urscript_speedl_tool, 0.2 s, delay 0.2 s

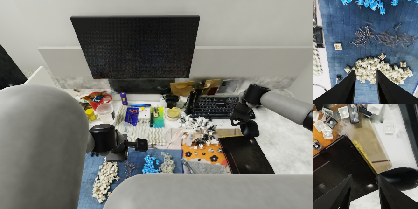R 365 595 434, 0 100 1, 47 -1 88, 34. L -143 597 262, 0 100 -1, 5 -1 -100, 27. Base. Camera 715, 0 74 68, 100 0 0

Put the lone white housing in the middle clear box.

speedl(in_tool([0.000, 0.000, 0.000, 0.00, 0.00, 0.00]), a=5) # right
rq_move(154) # right
speedl(in_tool([0.000, 0.000, 0.000, 0.00, 0.00, 0.00]), a=5) # left
rq_move(176) # left
set_base([0.050, -0.004, 0.00])
